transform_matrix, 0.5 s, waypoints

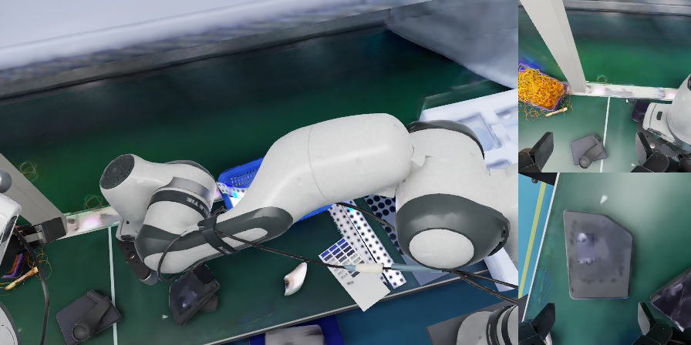R 331 188 87, -25 -21 -95, 89 34 -31, 89. L 350 414 414, 49 -1 -87, 1 -100 2, 89. Camera 37 141 1045, 44 -13 -89, -29 -96 0
right matrix: -0.384 0.889 -0.248 0.331 0.918 0.338 -0.208 0.188 -0.101 -0.308 -0.946 0.087; gripper: 0.089
left matrix: 0.873 0.015 0.487 0.350 0.021 -1.000 -0.008 0.414 0.487 0.017 -0.873 0.414; gripper: 0.089

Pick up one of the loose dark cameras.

right matrix: -0.391 0.887 -0.247 0.329 0.916 0.348 -0.200 0.171 -0.092 -0.304 -0.948 0.054
